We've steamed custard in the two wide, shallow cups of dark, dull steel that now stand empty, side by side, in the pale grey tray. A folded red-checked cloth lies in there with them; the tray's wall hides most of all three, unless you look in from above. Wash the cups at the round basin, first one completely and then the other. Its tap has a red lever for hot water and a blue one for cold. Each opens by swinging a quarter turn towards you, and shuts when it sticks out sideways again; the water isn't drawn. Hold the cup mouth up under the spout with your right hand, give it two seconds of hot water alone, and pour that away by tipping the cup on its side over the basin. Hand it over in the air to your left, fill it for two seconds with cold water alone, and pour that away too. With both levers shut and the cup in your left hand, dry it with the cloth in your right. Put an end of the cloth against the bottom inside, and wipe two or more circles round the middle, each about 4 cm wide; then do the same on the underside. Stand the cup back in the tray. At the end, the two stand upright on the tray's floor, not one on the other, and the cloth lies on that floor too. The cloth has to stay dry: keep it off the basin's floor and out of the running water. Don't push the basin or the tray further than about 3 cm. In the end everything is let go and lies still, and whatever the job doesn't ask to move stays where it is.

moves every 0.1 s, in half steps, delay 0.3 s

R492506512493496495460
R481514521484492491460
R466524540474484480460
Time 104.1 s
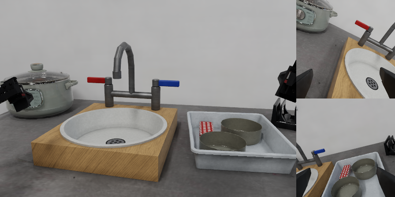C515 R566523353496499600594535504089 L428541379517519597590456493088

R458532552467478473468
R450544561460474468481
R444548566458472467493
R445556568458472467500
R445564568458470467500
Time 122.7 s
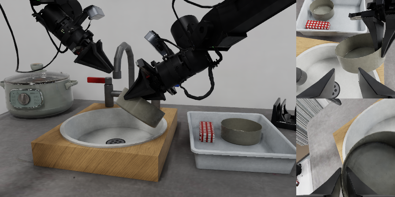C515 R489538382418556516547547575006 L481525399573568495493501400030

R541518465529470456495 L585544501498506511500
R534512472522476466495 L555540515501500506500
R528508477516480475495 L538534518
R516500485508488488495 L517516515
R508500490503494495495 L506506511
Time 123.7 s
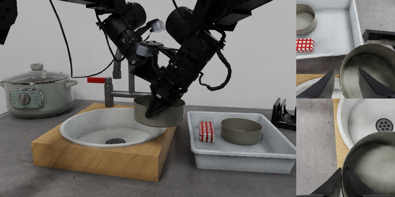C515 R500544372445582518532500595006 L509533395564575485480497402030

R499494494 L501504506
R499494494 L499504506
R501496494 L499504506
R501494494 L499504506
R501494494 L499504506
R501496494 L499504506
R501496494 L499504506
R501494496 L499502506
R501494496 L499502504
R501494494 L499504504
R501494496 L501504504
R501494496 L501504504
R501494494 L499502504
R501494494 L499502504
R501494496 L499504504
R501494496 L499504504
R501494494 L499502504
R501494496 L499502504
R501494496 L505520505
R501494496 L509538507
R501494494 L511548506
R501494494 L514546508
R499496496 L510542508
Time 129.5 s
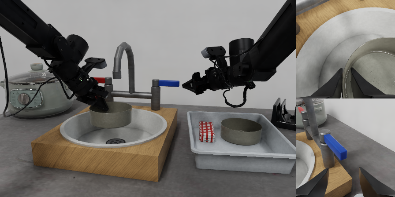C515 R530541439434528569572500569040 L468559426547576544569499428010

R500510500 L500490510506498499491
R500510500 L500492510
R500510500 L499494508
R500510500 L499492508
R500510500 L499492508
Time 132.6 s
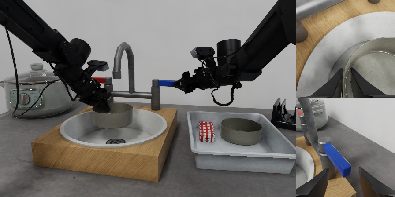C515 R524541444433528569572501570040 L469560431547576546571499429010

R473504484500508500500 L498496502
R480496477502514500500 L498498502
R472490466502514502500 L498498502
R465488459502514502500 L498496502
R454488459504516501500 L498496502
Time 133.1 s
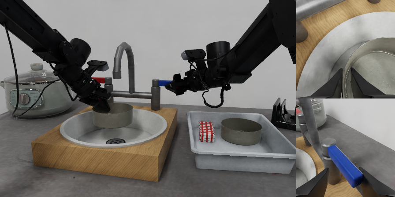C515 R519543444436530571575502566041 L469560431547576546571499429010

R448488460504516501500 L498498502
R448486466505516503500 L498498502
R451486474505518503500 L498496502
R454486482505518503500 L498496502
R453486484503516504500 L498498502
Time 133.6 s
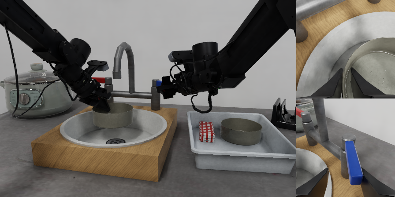C515 R512543435449531580584500554041 L469560431547576546571499429010

R454486490503512504500 L498498502
R454486494502512502500 L498498502
R463486498502508502500 L498496502
R469488499505504503500 L498496502
R487490504
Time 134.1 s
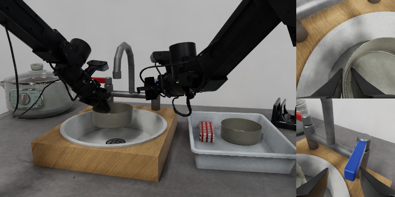C515 R505543432463531588592500539041 L469560431547576546571499429010

R500488510505496503500
R506490511504494501500
R510490512504494501500
R508494509
R501494506
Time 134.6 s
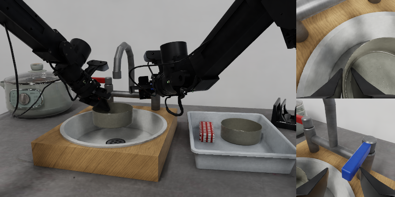C515 R502542433465530589593500537041 L469560431546575546571500429010

R498496502
R498496502
R498496502
R498496502
R498496502
R498498502
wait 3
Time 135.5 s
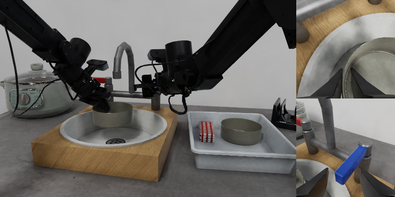C515 R504542434463529588592501539041 L469560431546575547571500430010

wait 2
R498498502
R498496502
R501498504
R501500504
R503504506
R506504509498502498500
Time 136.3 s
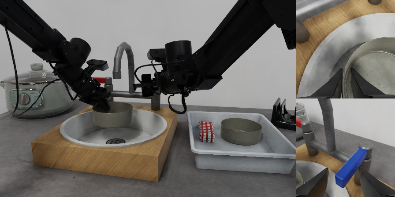C515 R503541435463528589592500539041 L469560431546575547571500430010

R508504509
R507504507
R511506504
R517506503498498500500
R531506501498492500500
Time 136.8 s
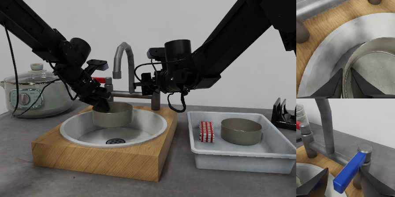C515 R504541436463528589592500538041 L468560431546575547571500430010

R540504499498486498500
R553500503500486498500
R563498510500486498500
R568498519502486498500
R571496524502486498500
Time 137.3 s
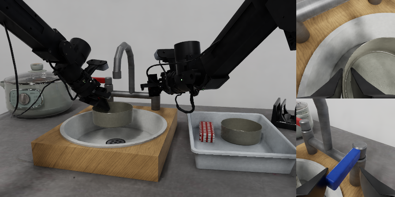C515 R507542436456529585589501546041 L468560431546575547571500430010

R555496527502486498500
R541498525500484498500
R529500525500484498500
R531500529500486498500
R527500530500490498500
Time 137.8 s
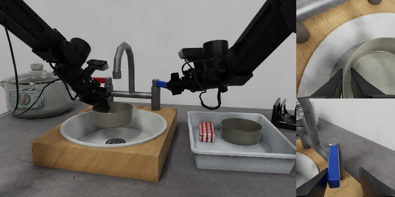C515 R519541440443528577581502559041 L468560431546575547571500430010

R521500529500490498500
R517502526 L493494495509502505491
R512502520 L488488488518504509491
R511502514 L482476481534508521491
R508502513 L483466474546512529491
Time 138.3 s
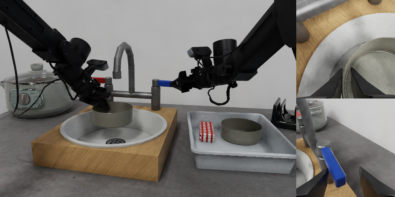C515 R522541446433528569572502569041 L468560431546575547571501430010

R514502502 L487458472553514536491
R520502488502506498500 L491454473555516539491
R537502469500506498500 L499454472556514543491
R547494453 L503456473556514543491
R540486461 L509456472556512545491
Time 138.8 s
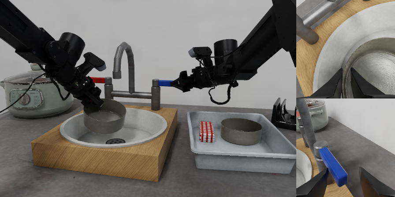C515 R523542447432529568571502570041 L464553424537566565562534430010

R530488473 L511456472555512545491
R513494483 L517458471555510545491
R507496493 L519460470555510547491
R501494496 L524462472555510547491
R501494496 L524460472555508547491
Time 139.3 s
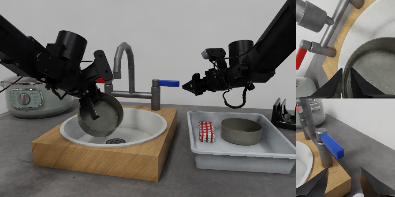C515 R532542439434529569573502568041 L467545416528545585534578447010

R502494498 L525462471555506547491
R501494496 L527468469553506548491
R501494496 L527472471550506544491
R502494498 L526474473548506541491
R502494498 L519478480538502532491
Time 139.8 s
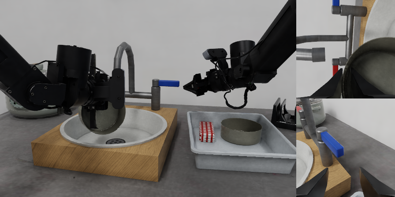C515 R532542439434529569573502569041 L474538408526518595496598482010

R501494496 L514482485531500525491
R501494496 L505488493517500513491
R502494498 L497492496507498507491
R502494498 L498496498
R502494498
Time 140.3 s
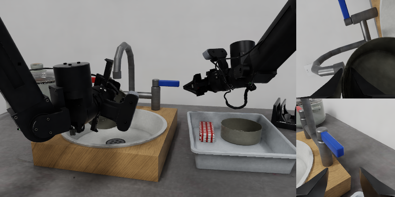C515 R532542439434529569573502569041 L480535403529497596470595512010

R501494496
R502494498
R502494498
R502496498
R502496498
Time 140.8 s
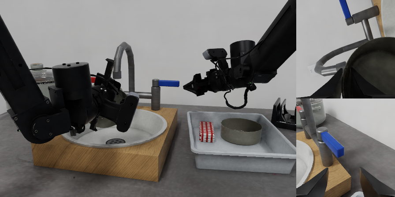C515 R532542439434529569573502569041 L480534402529496596468594513010

R502496498
R502496498
R502496498
hold
hold
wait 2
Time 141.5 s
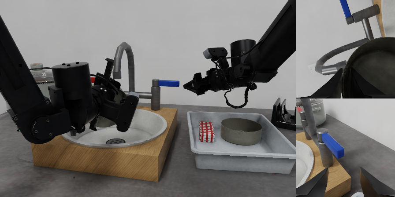C515 R532541439434529569573501569041 L480534402528496596468594514010

R511500484496506501515 L499494494496500489491
R523500468494510503515 L500488488490502479491
R529510456483528507508 L501480480481502461491
R528522452473544509500 L502478475475502448491
R522538454466554512500 L502482477471500438491
R518546454462558515500 L503484479468500434491
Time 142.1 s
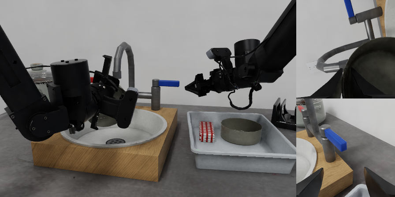C515 R535542434437531571575505566055 L480532401529496596476597511010

R523556455458562515500 L503486483468502432491
R529560456458562515500 L504490485470502430491
R532560460462558513500 L506496489470502430491
R530558464466556512500 L507498491470502430491
R524544474473544509500 L509502494471502428491
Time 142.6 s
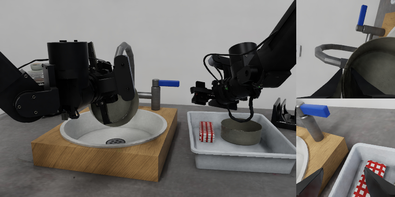C515 R539552421465549580593525525055 L480528395529503596523597489010

R521532480481532507500 L513506494471502428491
R512516490490518504500 L517510495471504428491
R506506497496508501500 L520514497471504428491
L520516499474504431491
L518516499477504437491
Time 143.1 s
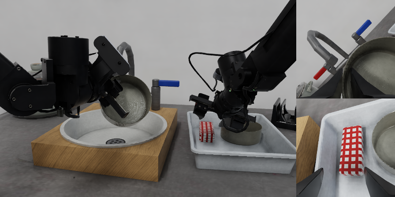C515 R545563414487565575594533488055 L481529393532508594568567471010

L516512499483502448491
L514508500487502460491
L508500499492502475491
L504498499496502489491
hold
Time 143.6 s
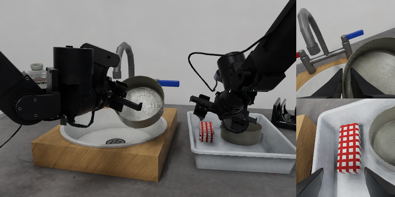C515 R545563413488566574593533486055 L486534393538509592589526461010

hold
hold
R500510510502502500500
R497520521
R497532529
R496538533502502500500
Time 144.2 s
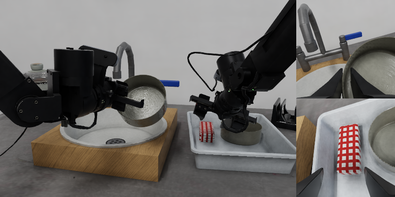C515 R545563414489566574593533485055 L486535393538508592590518461010

R499538527
R499534518
R500528510
R501526508
R505518503
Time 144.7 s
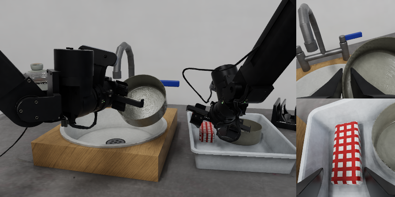C515 R544572419490566574593532484055 L486535393539508592590518461010

R510514498
R510506500
R506504499
R502506498498500500460
R500506500498498500460
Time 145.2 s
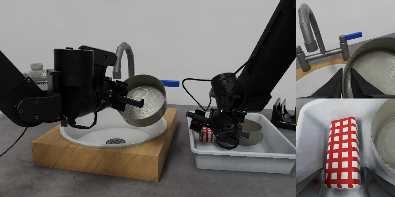C515 R545576420491565575593532484055 L486535393538508592590518461010

R502506498498498500460
R502506498500500500460
R502506498500500500460
R502506498
R502490498
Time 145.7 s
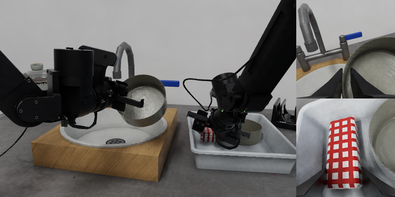C515 R545575421491565575593533483046 L486535393538508592590518461010

R502476498502500500490
R501460496504502499490
R499446496506502499490
R494426475500502502490
R489408457495504507490
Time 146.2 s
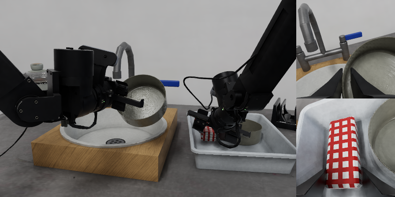C515 R546573420491565576593533483046 L486535393538508592590518461010

R479394439487510518490
R473396427476514528490
R470400420470518536490
R467404416464520541490
R460406411461522545490
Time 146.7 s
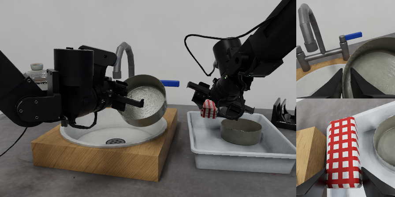C515 R543552412489566575590539479046 L486535393538508592590518461010

R458404408461524547490
R449408403459524548490
R443414402458524548490
R432424398458522548490
R425432397456522548490
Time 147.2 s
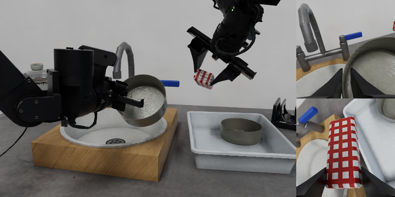C515 R533526395477577560568557453046 L486535393538508592590518461010

R414450403456522548490 L518504501498498490491
R409464410458522548490 L535508504495498481491
R436500448466518536490 L557506502492498467491
R469526485474514527490 L569498500490498455491
R494536511486508515490 L556492496493498461491
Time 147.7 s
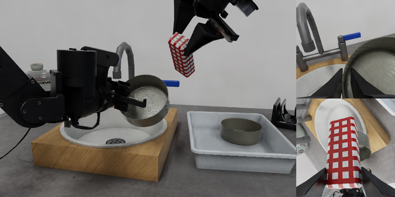C515 R514509373455579541536558427046 L489535393539508592590515460010

R501528518495504509490 L534490498495496468491
R502512512 L512494500497496484491
R501502504 L504498499499498494491
hold
R502496498
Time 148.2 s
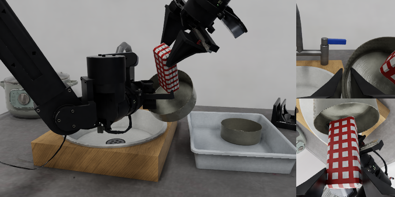C515 R509515371447578534521551416046 L502535393540503592591489460010

hold
hold
hold
hold
hold
hold
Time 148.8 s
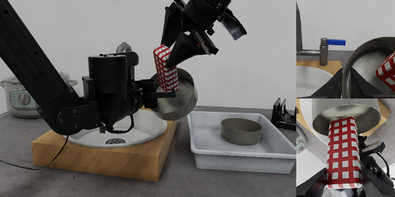C515 R509515371447578534520551416046 L502535393540503592591488461010

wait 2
R509514505500496498490
R518530509499494496490
R525538514501494494490
R527536516505496493490
R524522520507500491490
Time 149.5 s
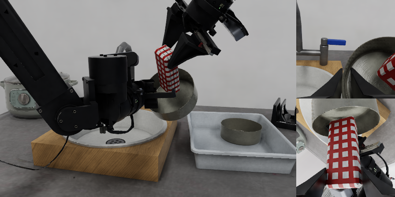C515 R510516371446578533521550416046 L502535393539503592591487461010

R520506523508502490490
R512494534506506489490
R506494548502510487490
R494494546494510491490
R485496541487508496490 L504498497
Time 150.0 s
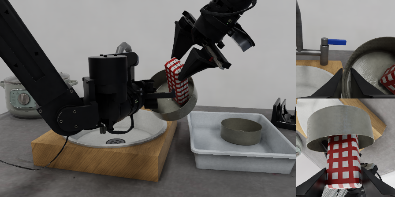C515 R515521374449579534525551418046 L502535393539503592592488462010

R483504529485504505490 L505498495
R481514518484498511490 L507496495
R490522502489494516490 L507496495
R498532488491490518490 L507494495
R512538478498488514490 L506492497
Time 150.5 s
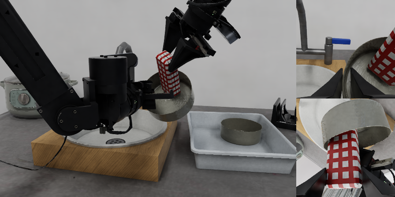C515 R510519381448581528523545414046 L500536394536504593593489464010

R522538472506490511490 L502490500
R532530474514496500490 L500490500
R539520479518502489490 L498490500
R541508491519508480490 L496490503
R539502501520514476490 L494492503
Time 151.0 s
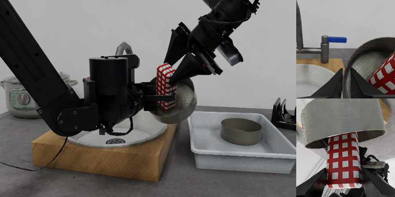C515 R511525376434573520524545414046 L502536392540504592591489461009

R528492520518518473490 L494494503
R520486531513520471490 L494494503
R505480542504520477490 L494496503
R494480546495518483490 L496496503
R483486543488512490490 L498496502
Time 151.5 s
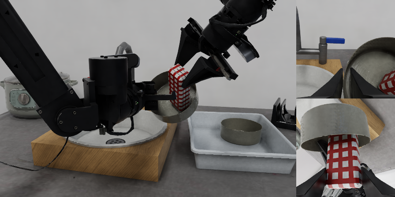C515 R516524373444576533526553420046 L502536392540503592591489460009

R478492538483508497490 L500496500
R479504522483502507490 L502496500
R478510514484498515490 L507496495
R488520500487492518490 L509494494
R494530489491488520490 L506494497
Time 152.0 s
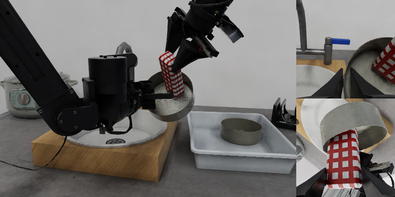C515 R512519381451582530524546414046 L500536394536503593593489464009

R510536476498488514490 L504494497
R520536472506490511490 L502492500
R530526475514496502490 L500492500
R537518477519500493490 L500492500
R539506489521508482490 L498492502
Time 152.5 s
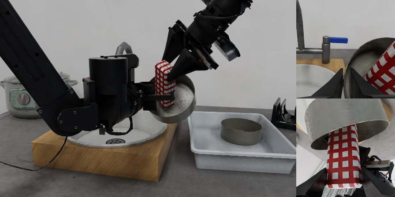C515 R510524378437575520523543413046 L501536393539504592592489462009

R535498500520512476490 L496494503
R523488518516516475490 L496496503
R515484530512518474490 L496496503
R501480540504518479490 L496496503
R491480544495516483490 L496496503
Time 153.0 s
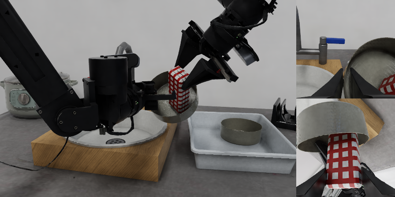C515 R516525373442576530526552419046 L502536392540503591591489460009

R482484540488512492490 L498496502
R478490534484508499490
R477504522483502507490
R474508515484496515490 L506496497
R486520500487492518490 L507496495
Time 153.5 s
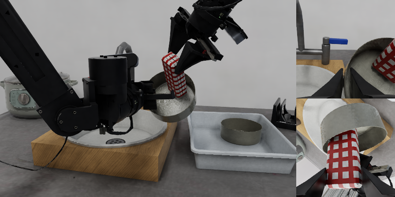C515 R513519380452581533524548416046 L501535393538503593592488463009

R494530487491488520490 L506496497
R510536476498488514490 L500494500
R522536472506490511490 L498494502
R532526474514496502490 L496494503
R537516477519500493490 L494494503
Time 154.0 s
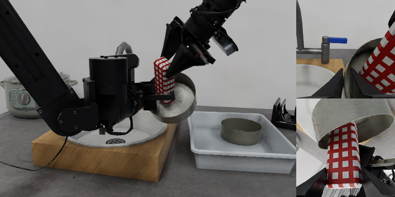C515 R509523379439577521523542412046 L501536393539504592592489462009

R537504490521508482490 L493494505
R535498500521512478490 L491496506500494498492
R523488518516514475490 L491498506
R515484530512518474490 L491500506
R497478529503516481490 L493500505
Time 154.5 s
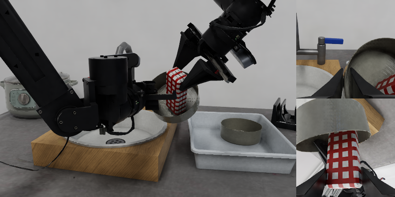C515 R516526372439574527525551418046 L503535392541503591591488459009

R486476525496514487490 L493500505
R475480506489506498490 L493500505
R469488487487500506490 L493500505
R475492474489498508490 L493502505
R483492471493496505490 L493502505
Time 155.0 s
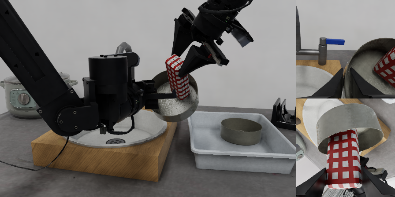C515 R515520377451580536525552418046 L502535392540503591591487460009

R492494479 L493502505
R498500490 L493502505
R499502496 L493502505
R499502496 L493502505
R500502498 L493502505
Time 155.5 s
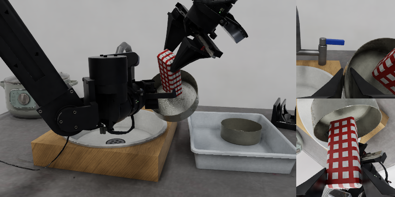C515 R511518373448579531524549416046 L502535392540503591591487460009

L493502505
L495502505
L494502503
L494502503
L496502503
L496504503
L496504503
L496504503
L496504503
L496502503
L496502503
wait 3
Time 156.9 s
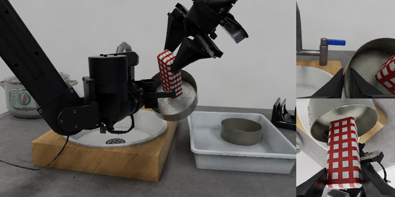C515 R511518373448580531524548416046 L502535393539502592591487461009

R496488487
R491474473
R506452462509496494490
R524436461518490489490
R543460466535480478490 L494504501491504497492
R554492472546470470490 L489506504483508495492
R557512480551466465490 L483510507468516489492
R555512487555466466490 L481520507455522487492
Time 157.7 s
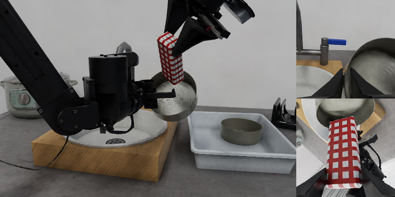C515 R512508366449579534530554421046 L501535393539503592591487462009

R551512489557464468490 L479526506444526483492
R547512492557464468490 L482526503440528482492
R538516496559464467490 L487518498437530478492
R532516499559464467490 L493516493435530479492
R525518502560462469490 L498510486435530479492
